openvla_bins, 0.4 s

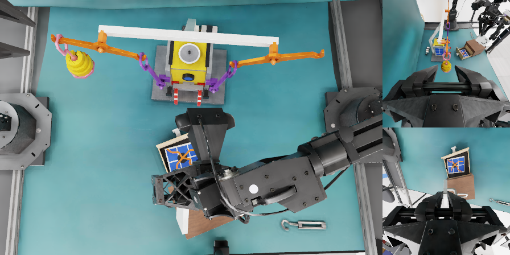R -7 105 546, -30 12 95, 95 -4 31, 10. L -297 -161 510, 86 14 49, -4 98 -21, 49. Camera 778, 0 -20 -98

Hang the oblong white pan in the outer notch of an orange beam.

161 122 120 168 127 85 0 128 128 128 128 128 128 202
